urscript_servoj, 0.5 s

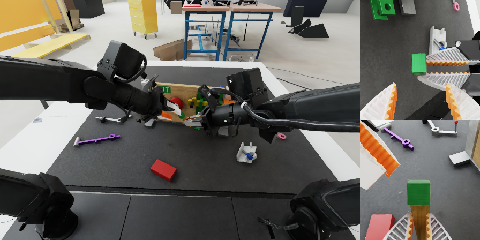R joints 38 71 32 5 -29 -11, 247 -24 170, 35 80 -48, 89 -45 -10, 12. L joints -35 69 45 -17 24 -37, 240 26 201, 31 -73 -61, -31 -68 67, 36. Camera -123 -2 487, 76 2 -65, 2 -100 0
servoj([0.6637, 1.2408, 0.5563, 0.0918, -0.4977, -0.1986]) # right
rq_move(222) # right
servoj([-0.6100, 1.2040, 0.7791, -0.2961, 0.4134, -0.6422]) # left
rq_move(153) # left

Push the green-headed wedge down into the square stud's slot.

servoj([0.6637, 1.2408, 0.5563, 0.0896, -0.4977, -0.1986]) # right
rq_move(255) # right
servoj([-0.6564, 1.2946, 0.7728, -0.1562, 0.3506, -0.6926]) # left
